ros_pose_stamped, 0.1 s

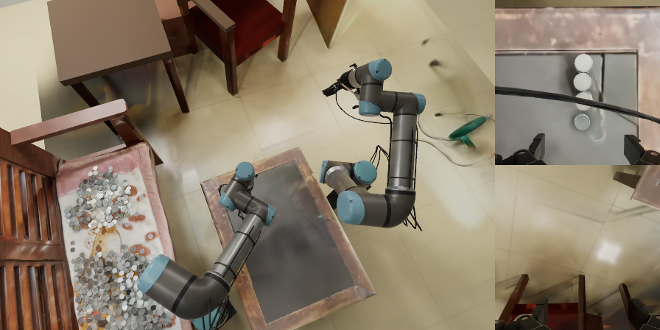R 373 -540 438, 50 -3 -86, 2 100 -3, 87. L 304 21 163, 0 0 -100, 94 -34 0, 88. Camera 6 259 1505, 28 -24 -93, -64 -76 0
right_pose: {position: {x: 0.3731, y: -0.5401, z: 0.4377}, orientation: {x: 0.006, y: 0.966, z: -0.016, w: 0.260}}
right_gripper: {position: 0.0873}
left_pose: {position: {x: 0.3044, y: 0.0211, z: 0.1627}, orientation: {x: -0.819, y: -0.574, z: -0.001, w: 0.001}}
left_gripper: {position: 0.0876}

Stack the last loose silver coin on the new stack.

right_gripper: {position: 0.0874}
left_pose: {position: {x: 0.3044, y: 0.0209, z: 0.1655}, orientation: {x: -0.819, y: -0.574, z: 0.000, w: -0.002}}
left_gripper: {position: 0.0872}
